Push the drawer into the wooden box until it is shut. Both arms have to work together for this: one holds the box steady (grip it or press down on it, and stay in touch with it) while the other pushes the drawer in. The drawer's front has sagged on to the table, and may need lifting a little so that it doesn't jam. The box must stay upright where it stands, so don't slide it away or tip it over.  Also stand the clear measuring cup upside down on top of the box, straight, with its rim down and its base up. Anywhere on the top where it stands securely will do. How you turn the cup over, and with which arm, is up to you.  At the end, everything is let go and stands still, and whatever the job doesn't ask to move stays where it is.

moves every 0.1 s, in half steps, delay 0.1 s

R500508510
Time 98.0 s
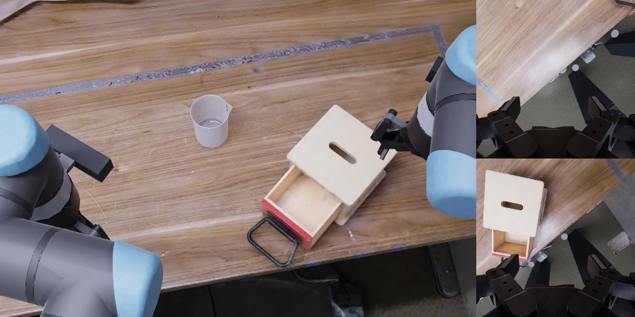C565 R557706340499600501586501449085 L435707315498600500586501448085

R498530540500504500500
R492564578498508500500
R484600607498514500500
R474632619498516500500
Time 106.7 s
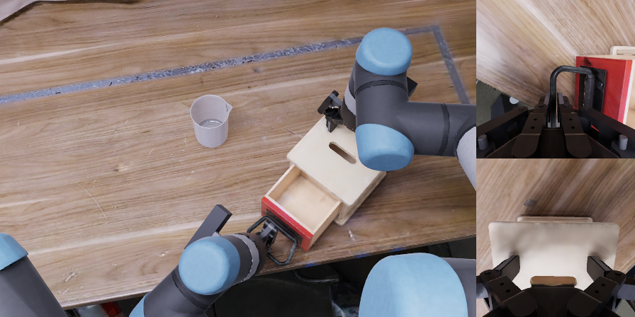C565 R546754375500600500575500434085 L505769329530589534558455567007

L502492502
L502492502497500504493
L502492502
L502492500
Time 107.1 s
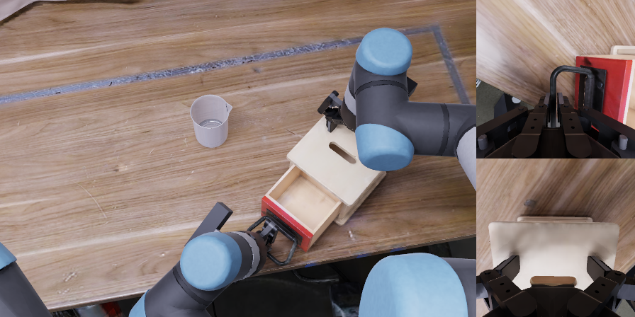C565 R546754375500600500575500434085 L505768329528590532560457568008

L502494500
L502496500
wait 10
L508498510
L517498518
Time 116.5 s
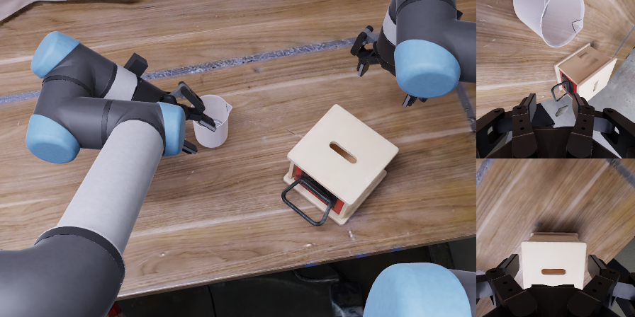C565 R556723386500600500575500434085 L474737373577563488559437550046

L447460530508496479500
L465476520505498487500
L482492511503498495500
L493500505
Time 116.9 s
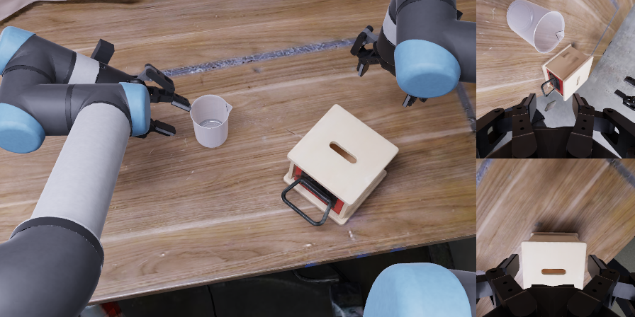C565 R556723386500600500575500434085 L467732377583555492552430548046

L497502504
hold
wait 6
L500500500501502484500
L502498500502502470500
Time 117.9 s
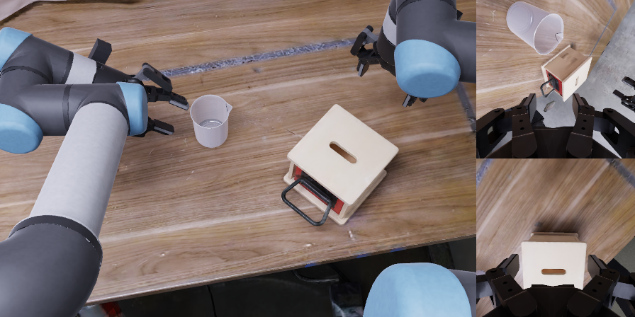C565 R556723386500600500575500434085 L467732377584554492550428548046

L502498500504502458500
L502498500506500458500
L500498500508498459500
L500498500508496461500
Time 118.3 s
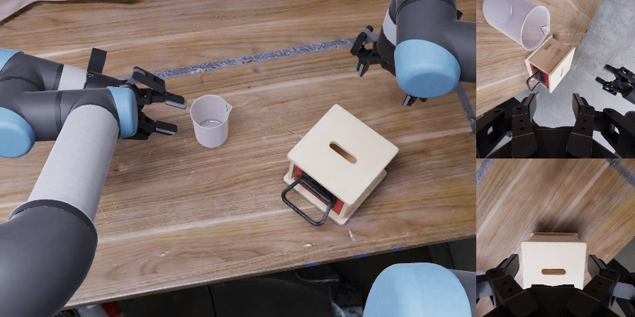C565 R556723386500600500575500434085 L467731377595530493530416545046

L500498500510490461500
L500500500510486463500
L500500502511478466500
L500500502510474469500
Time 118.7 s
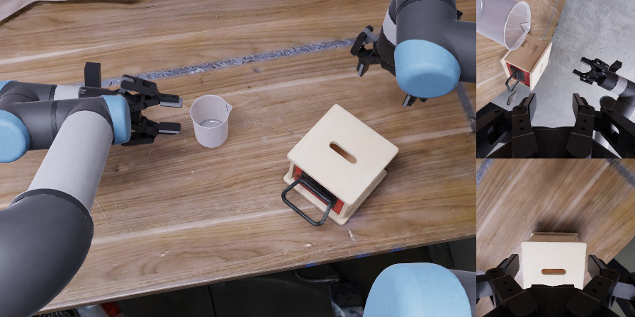C565 R556723386500600500575500434085 L467731378600508503506409540046

L500500500511468476500
L500500500512466482500
L500500502512462492500
L502498502511460498500
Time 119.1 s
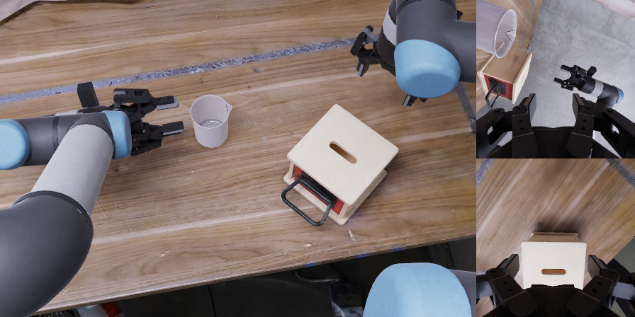C565 R556723386500600500575500434085 L467731378597494524486407533046

L502496500507460504500
L502496498507460507500
L500496498507460507500
L502498500509460506500
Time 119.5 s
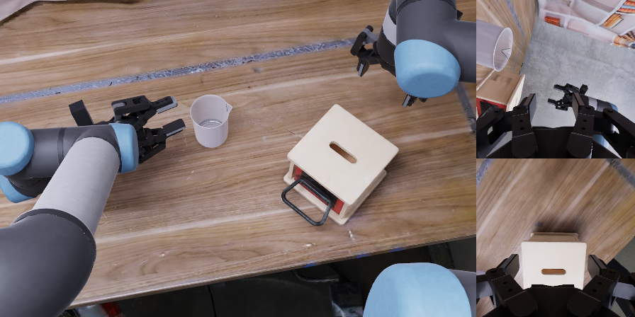C565 R556723386500600500575500434085 L467731379589495545482405526046

L502498498545472528539
L505496497581486553539
L503496495607496575538
L503496495608496573525
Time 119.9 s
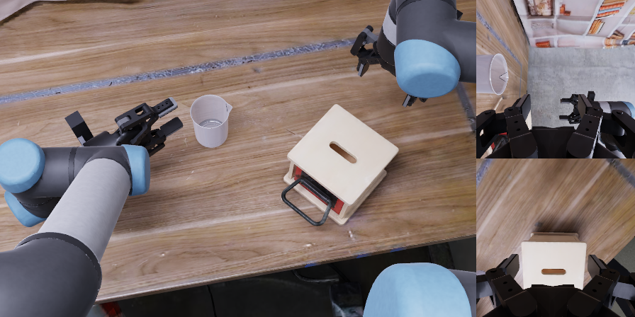C565 R556723386500600500575500434085 L467731379582496557506402483073

L502496498608494573512
L502496498608494573500
L502498498607494575500
L503498496607494575500
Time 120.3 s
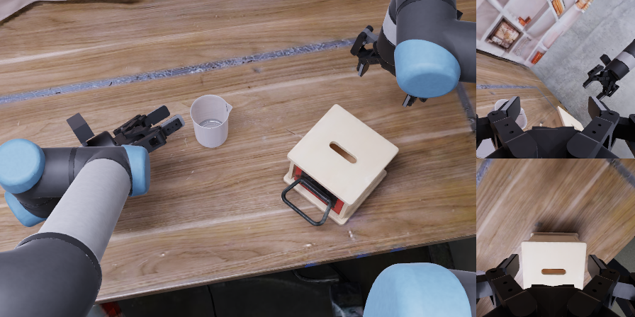C565 R556723386500600500575500434085 L467731379582495557546446430085

L503496496570496547500
L503496496531500520500
L502496498
L502498498
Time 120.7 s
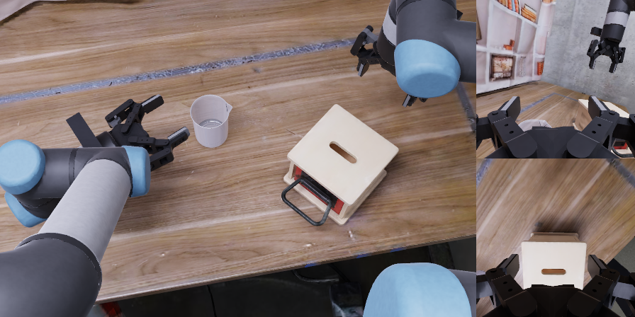C565 R556723386500600500575500434085 L467731379582495557555480419085

hold
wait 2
L504520503502496502500
L508572512504484511500
L511638518507472524500
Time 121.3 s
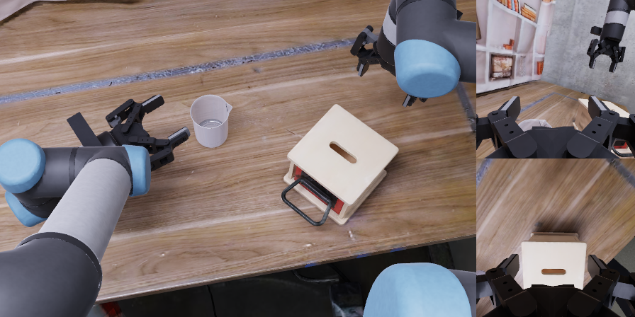C565 R556723386500600500575500434085 L467734380581496559557481420085

L511682517507466534500
L505680505507470538500
L501632496502478529500
L499566494501490516500
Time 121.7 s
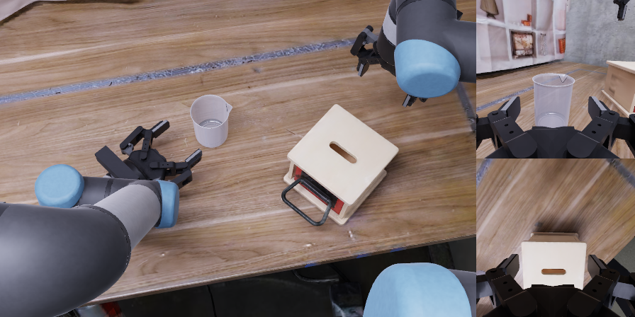C565 R556723386500600500575500434085 L468764382568509573574499432085

L501520496
L500504498
hold
hold
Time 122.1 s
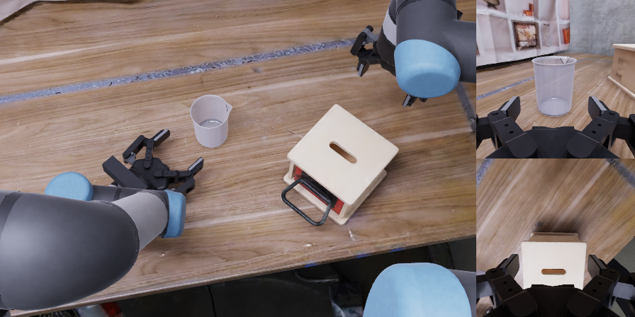C565 R556723386500600500575500434085 L469766381567511574574500433085

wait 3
L509500508
L517500518
L521500525
L518500522
L518500522
L520502524
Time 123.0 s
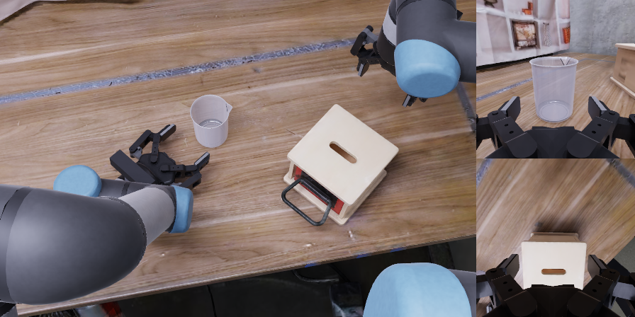C565 R556723386500600500575500434085 L472766385567511574574500433085

L523502527
L520502522
L520500522
L520502524
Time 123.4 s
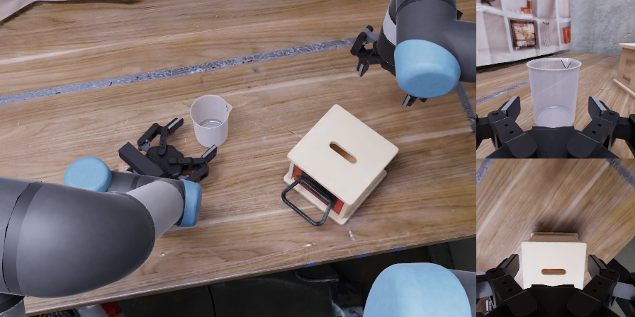C565 R556723386500600500575500434085 L475767389567511574574500433085

L523502527
L520502522
L518502520
L517502518
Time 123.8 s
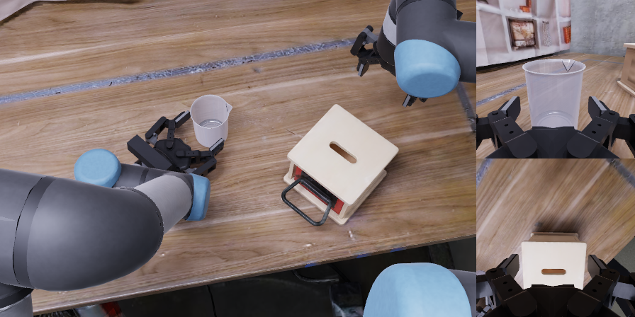C565 R556723386500600500575500434085 L479767393567511574574500433085

L515502517
L513502515
L510500510500500500460
L507500507500500500460
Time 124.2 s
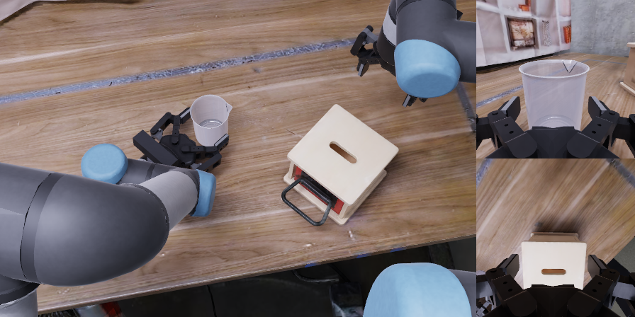C565 R556723386500600500575500434085 L481768395567511574574500433084

L503498505500500500460
L501498504500500498460
L502498502500500498460
L502498502500500500460
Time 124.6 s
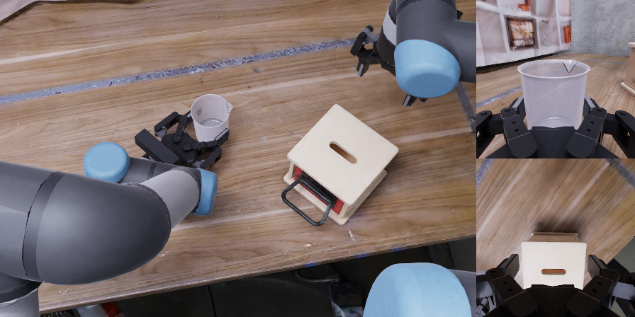C565 R556723386500600500575500434085 L481768396567510574574500433065

L502488500500500500460
L500476500
L500466500
L500464500
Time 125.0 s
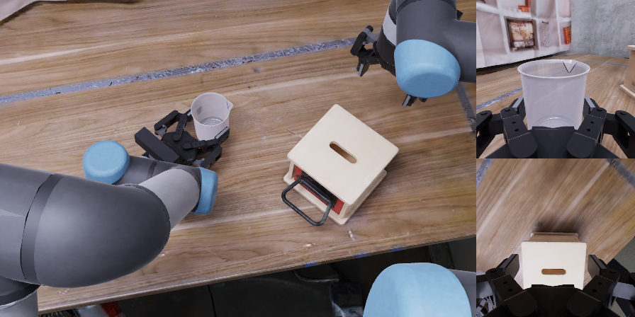C565 R556723386500600500575500434085 L481765396567511574574500433065

L502462500
L502460502
L502458502
L500460502
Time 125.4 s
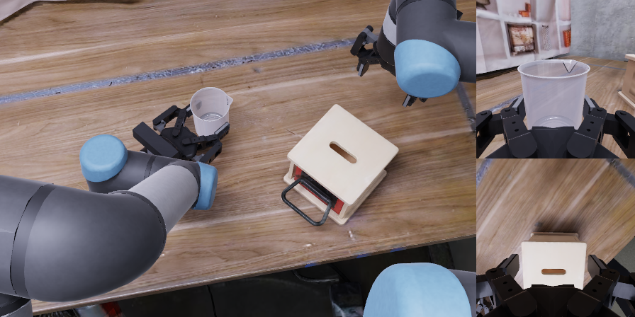C565 R556723386500600500575500434085 L481760396567511574574500433065

L500460502
L500460502
L501458504
L500460502
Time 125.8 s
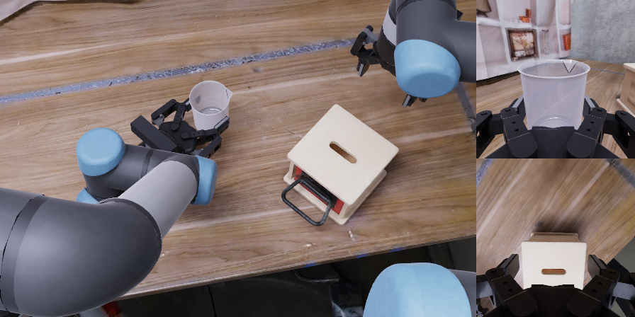C565 R556723386500600500575500434085 L481754396567511574574500433065

L500460502
L500460502
L502458502
L500460502
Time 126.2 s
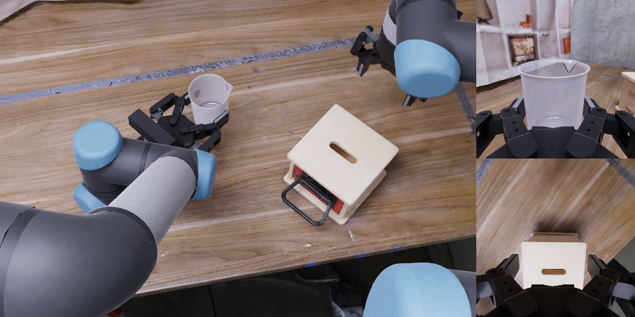C565 R556723386500600500575500434085 L481748396567511574574500433065

L500458502
L500458502
L500456502
L500460502
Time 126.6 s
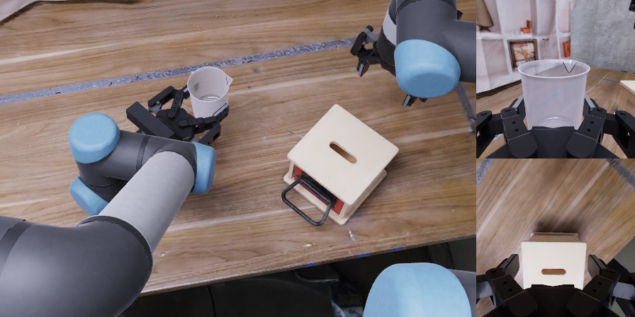C565 R556723386500600500575500434085 L481742396567511574574500433065

L500472502470494465490
L500484502439490430490
L500492502414486403490
L502492502414486403490
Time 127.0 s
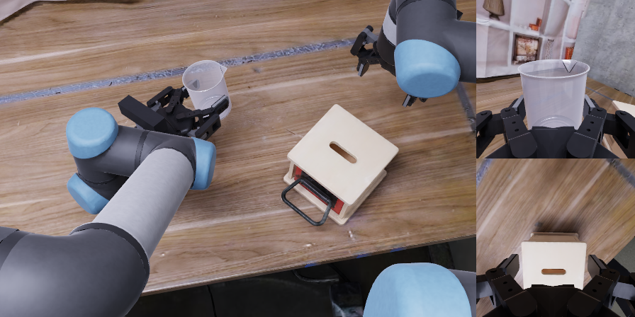C565 R556723386500600500575500434085 L481740396567511574570456443065

L500494500414486403490
L500494500416486403490
L500494500416486403490
L500494502416486403490
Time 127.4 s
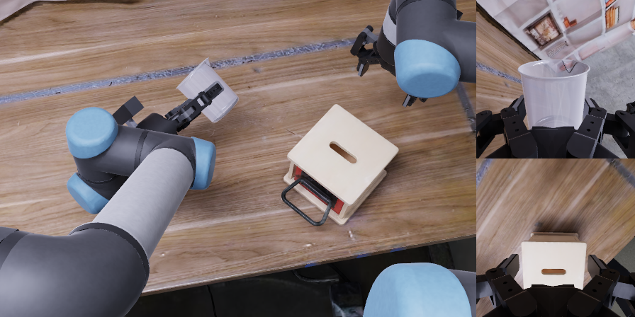C565 R556723386500600500575500434085 L481740396567511574528405488065

L500494500414486403490
L500494500414486403490
L500496500414486403490
L500496500414486403490
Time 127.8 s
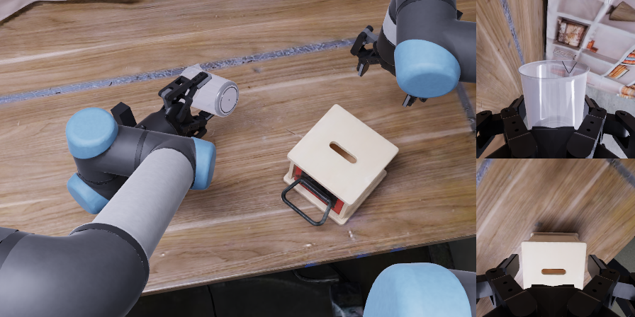C565 R556723386500600500575500434085 L481740396567511574469414541065

L500496500445490438490
L500496500477496473490
L502496500
L502494500
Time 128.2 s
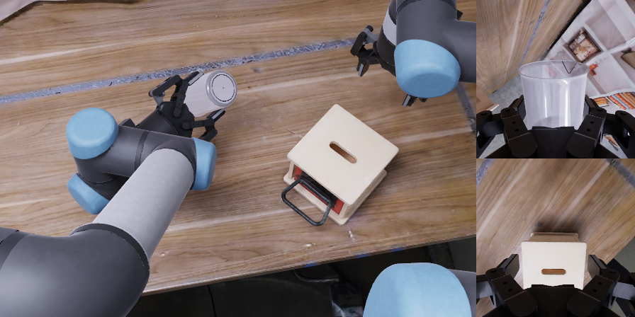C565 R556723386500600500575500434085 L481740396566511574446438557065

L500496500
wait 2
L511496498498500498490
L542494494496500491490
L584490487491498482490
L626486474488496471490
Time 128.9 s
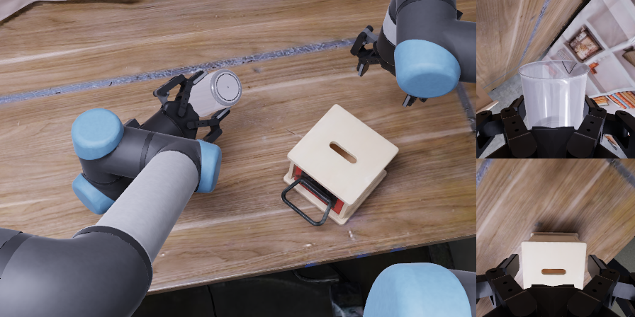C565 R556723386500600500575500434085 L488739395567509574443442558065

L651480459483496462490
L665474442481498455490
L664470425477500451490
L654470413478500449490
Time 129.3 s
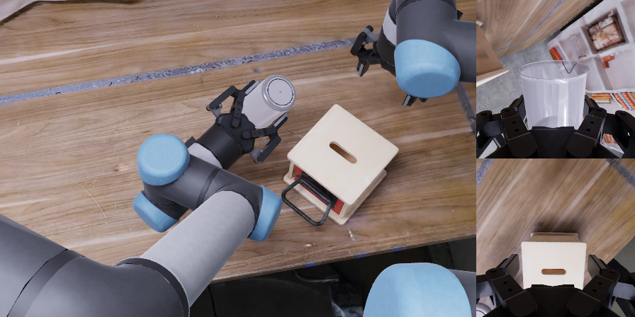C565 R556723386500600500575500434085 L516735386566500575430465562065

L633472409478502449490
L607476414479502455490
L577480430481502463490
L548488455488502477490
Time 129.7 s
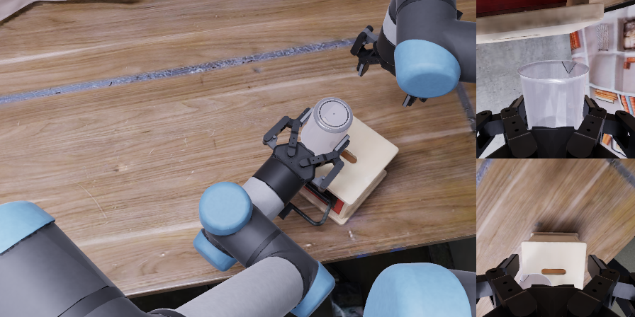C565 R556723386500600500575500434085 L537730371566491575425495566065

L520494480496502489490
L506498493
hold
hold
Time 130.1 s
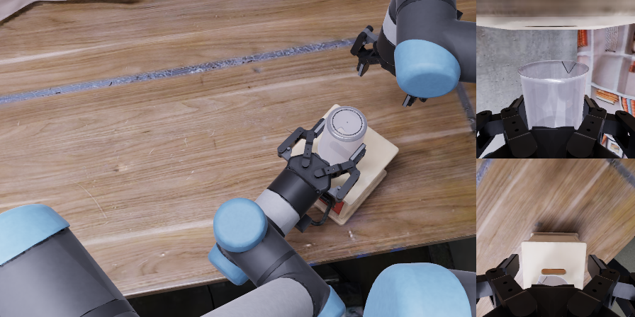C565 R556723386500600500575500434085 L539729368566490574425500566065

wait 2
L500508500
L500518500
L500526500
L500528500
L500528500
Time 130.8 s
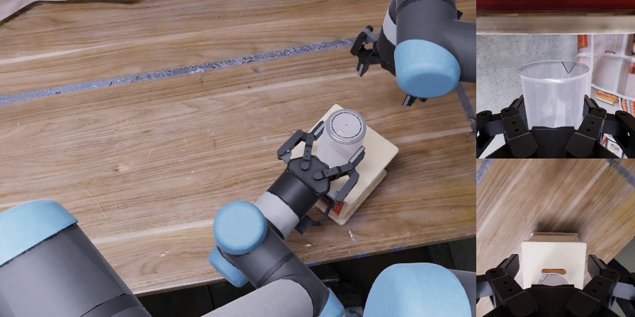C565 R556723386500600500575500434085 L539732368566489574425500566065

L500530500
L500530500
L500530500
L500524500
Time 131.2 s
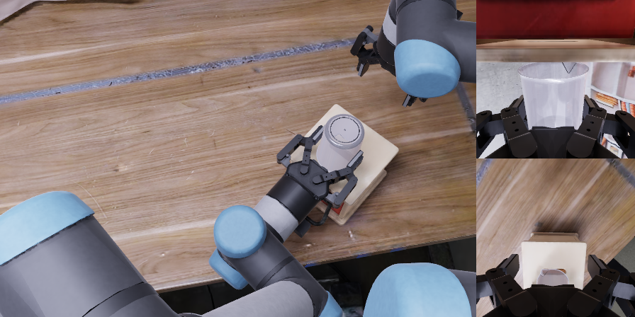C565 R556723386500600500575500434085 L539736368566489574425500566065

L500520500
L500514500
L500514500
L500510500
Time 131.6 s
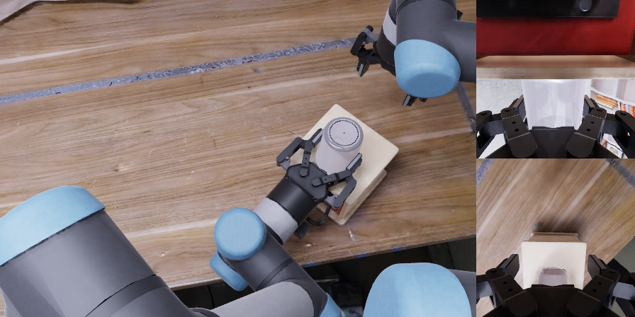C565 R556723386500600500575500434085 L539739368566489574425500566065

L500508500
L500506500498500500519
L500506500498500500519
L498504498498500500519
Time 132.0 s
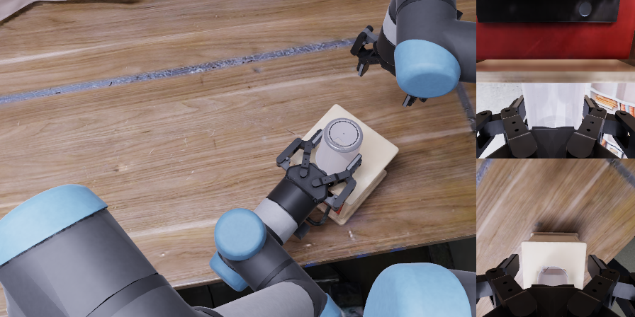C565 R556723386500600500575500434085 L539739369566489574425500566068

L498502498500500502514
L495492495
L493480493
L490468488
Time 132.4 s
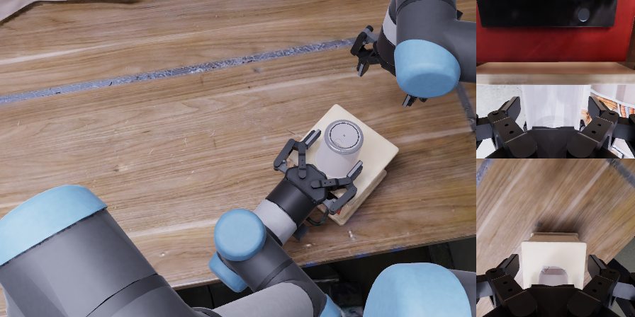C565 R556723386500600500575500434085 L539739368566490575425500566084

L490468488
L488466487
L490470490
L490468488
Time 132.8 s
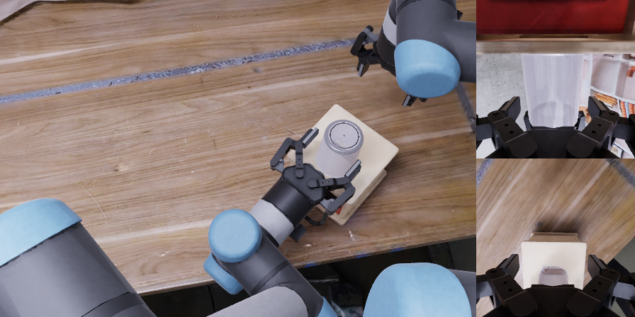C565 R556723386500600500575500434085 L537734366566490575425500566084

L490470488
L488466487
L490470488
L490468488
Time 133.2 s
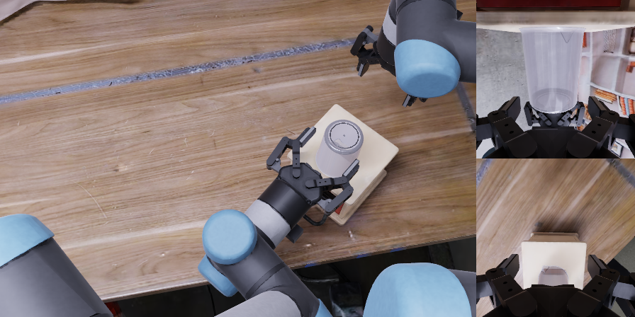C565 R556723386500600500575500434085 L535729364566490575425500566084

L490468488
L488466487
L490470490
L493480493
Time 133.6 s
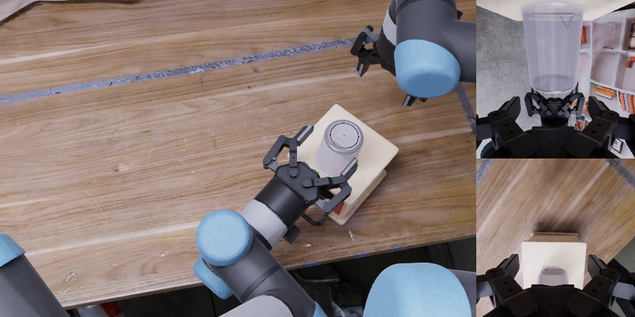C565 R556723386500600500575500434085 L534724362566490574425500566084

L498490498
L500496500
hold
hold
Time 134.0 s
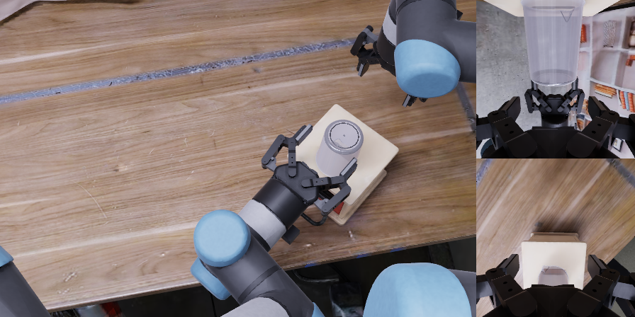C565 R556723386500600500575500434085 L533723361566490574425500566084

hold
hold
hold
hold
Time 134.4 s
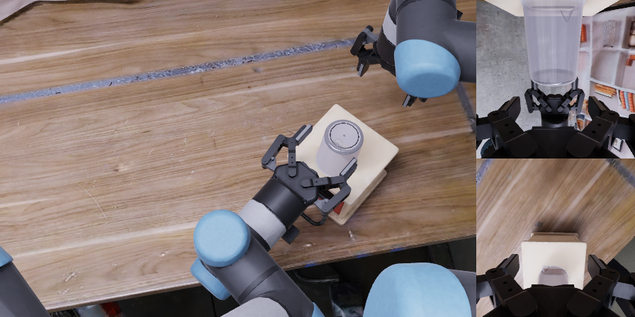C565 R556723386500600500575500434085 L533723361566490574425500566084

hold
hold
hold
hold
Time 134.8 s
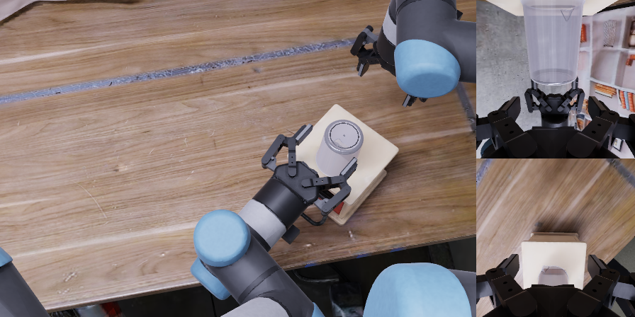C565 R556723386500600500575500434085 L533722361566490574425500566084

hold
hold
hold
hold
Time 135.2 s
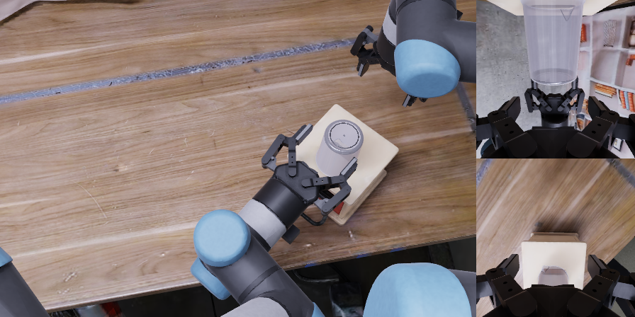C565 R556723386500600500575500434085 L533722361566490574425500566084

done
